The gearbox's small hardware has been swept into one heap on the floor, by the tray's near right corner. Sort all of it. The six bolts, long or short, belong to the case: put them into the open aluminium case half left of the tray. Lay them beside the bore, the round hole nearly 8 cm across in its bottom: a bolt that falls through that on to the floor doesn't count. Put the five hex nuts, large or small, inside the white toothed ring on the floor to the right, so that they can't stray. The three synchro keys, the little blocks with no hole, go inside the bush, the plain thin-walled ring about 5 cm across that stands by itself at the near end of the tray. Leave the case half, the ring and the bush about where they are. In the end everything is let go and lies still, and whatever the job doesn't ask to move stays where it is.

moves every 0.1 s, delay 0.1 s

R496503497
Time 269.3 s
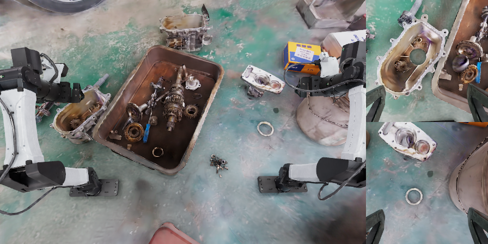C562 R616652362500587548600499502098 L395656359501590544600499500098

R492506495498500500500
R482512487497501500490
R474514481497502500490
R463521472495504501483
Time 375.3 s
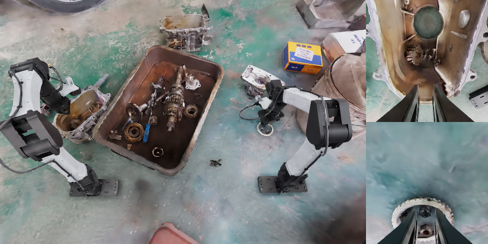C562 R600726366501600499594500534023 L376688362500600499582500442018

R499483504507500501500
R498471505511500501500
R498460507515499501500
R492465499512493501510
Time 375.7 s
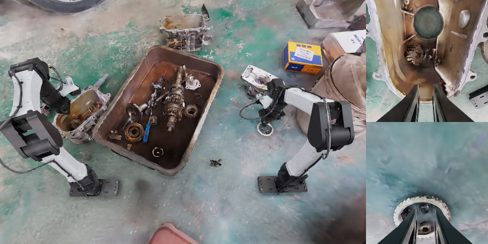C562 R600722367500600505594498534023 L376688362500600499582500442018

R486475490508487500510
R475490477501476499505
R466501465497466497500
R461506457496459496500
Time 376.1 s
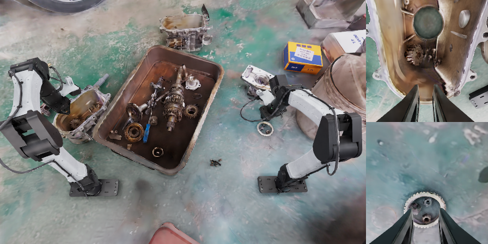C562 R595713367499599515588494547031 L376688362500600499582500442018

R460505456497456496500
R461502457498455497500
R462502457499455497500
R462503456499455497500
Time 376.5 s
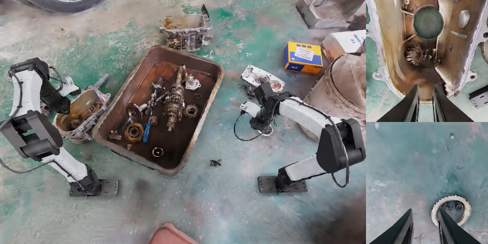C562 R581714356496599513558492581031 L376688362500600499582500442018

R463503455499455496500
R464503456499455496500
R466504457499455496500
R467504457500455497500
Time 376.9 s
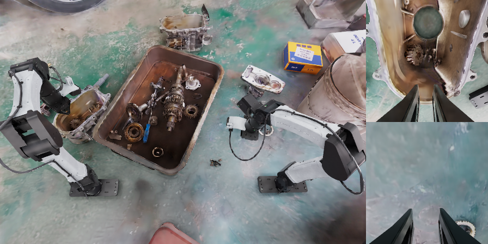C562 R566714345493599511514490599031 L376688362500600499582500442018

R468504457500455497500
R468505458501455497500
R468504459501456497500
R469505463501458497500
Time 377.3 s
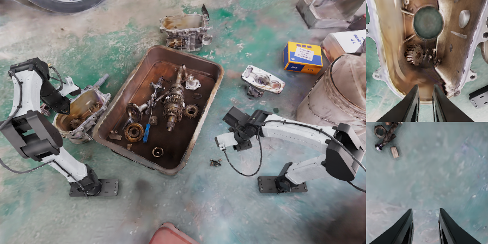C562 R554714332490599509466489593031 L376688362500600499582500442018

R469505469502461498500
R474509479501470498500
R481514485499478496500
R491516491498487495500
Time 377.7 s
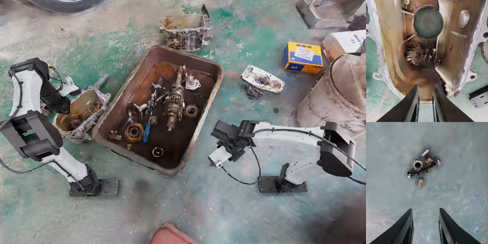C562 R544717323491599505434490574031 L376688362500600499582500442018

R495513494498492496500
R497506496499495499500
R497501496500497500500
R497499496
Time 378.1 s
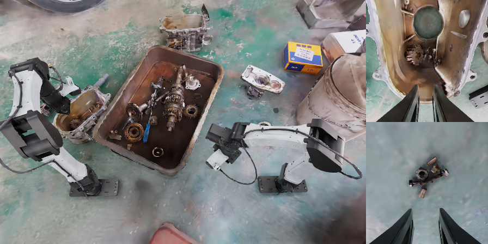C562 R543721322495600503428494569031 L376688362500600499582500442018

R498499495
R498499496
R499500496
R499500497
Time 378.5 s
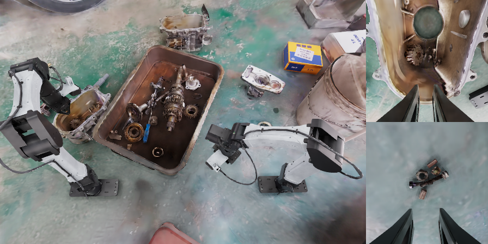C562 R543721322495600503428494569031 L376688362500600499582500442018

hold
hold
hold
hold
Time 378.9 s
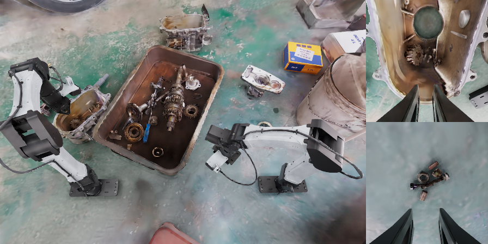C562 R542721321495600503427494568031 L376688362500600499582500442018

R501507498498504498492
R502514497496508496492
R502520497496507495495
R501522498496506495500
R501518498496504496500
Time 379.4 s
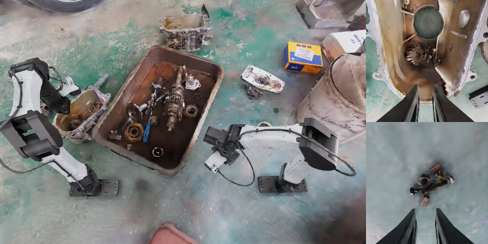C562 R543725321499600502429498571024 L376688362500600499582500442018

R502515497497503496500
R501509498498502498500
R500505498
R500503498
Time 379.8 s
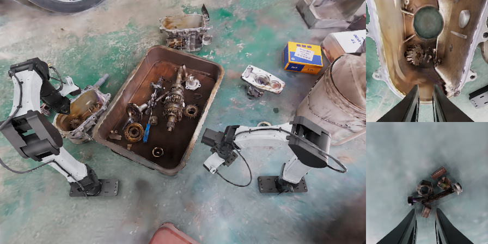C562 R543729321502600500430502571024 L376688362500600499582500442018

R501502498
R501502498
R501502498
R501502498
R501502498
R500502499
